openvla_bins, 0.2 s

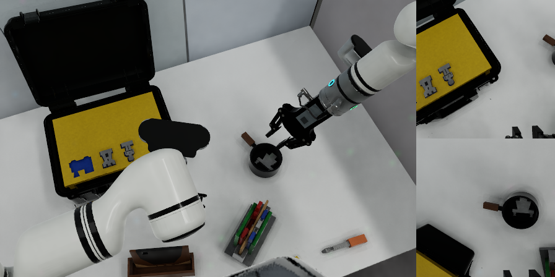R 139 -1 747, -51 45 73, 64 77 -2, 25. L -51 112 701, -4 17 98, 99 15 1, 21. Camera 841, 0 -48 -88

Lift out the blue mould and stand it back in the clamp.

128 126 123 124 127 131 105 167 148 123 113 143 154 82
